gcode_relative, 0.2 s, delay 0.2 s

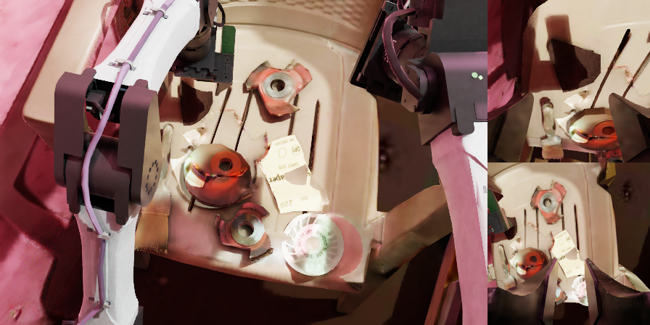R 355 -139 285, 69 3 -72, -17 -96 -21, 30. L 444 124 72, 21 10 -97, 3 -99 -10, 84. Camera 13 1 801, 37 3 -93, 7 -100 0

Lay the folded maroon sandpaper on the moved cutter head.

T1 G91 G1 X-3.2 Y-4.4 Z2.0 A-1.0 B0.9 C1.7 S29.8
T2 G91 G1 X0.0 Y0.1 Z-1.7 A0.0 B0.0 C0.0 S84.4
